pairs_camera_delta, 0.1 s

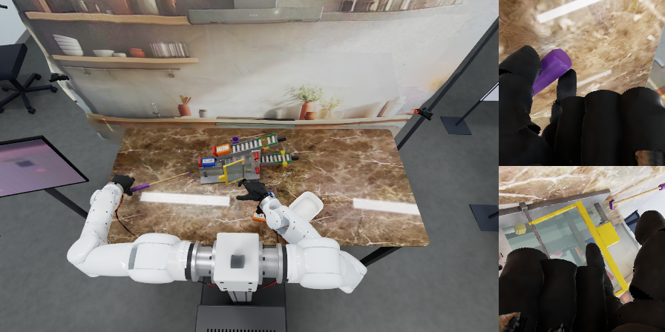R -41 122 1250, -94 14 31, -7 83 -56, 47, tips -5 -111 212, 8 -175 198, -24 -127 100, -12 -128 91, 9 -120 81. L -609 119 1367, 9 50 86, -29 -81 51, 22, tips -27 121 204, -8 140 184, -28 125 101, -16 123 93, 2 118 87. Camera 1264, 0 -53 -85

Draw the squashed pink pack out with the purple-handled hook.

R: position x=+0 y=+0 z=+0 grip=+3 thumb thumb_x=+1 thumb_y=+0 thumb_z=+0 index index_x=+0 index_y=+1 index_z=+0 | L: position x=-5 y=+4 z=-4 rotation rx=+0.1 ry=-0.4 rz=-0.8 grip=-22 thumb thumb_x=+0 thumb_y=+0 thumb_z=+0 index index_x=+0 index_y=+0 index_z=+0 little little_x=+0 little_y=+0 little_z=+0
